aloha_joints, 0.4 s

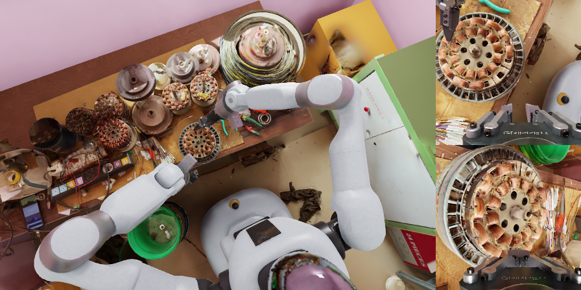R joints 27 70 -109 78 -17 24 4, 513 29 497, 6 65 -76, -2 76 65, 0. L joints -51 -56 122 -118 -95 26 0, 359 103 541, 9 -26 -96, -94 -33 1, 20. Camera 231 59 1735, 14 -7 -99, -44 -90 0
[-0.892, -0.974, 2.128, -2.062, -1.665, 0.454, 0.005, 0.20, 0.472, 1.224, -1.894, 1.360, -0.296, 0.428, 0.065, 0.00]

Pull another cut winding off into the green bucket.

[-0.817, -1.101, 2.059, -1.967, -1.787, 0.381, -0.050, 0.19, 0.468, 1.226, -1.900, 1.360, -0.296, 0.422, 0.057, 0.00]
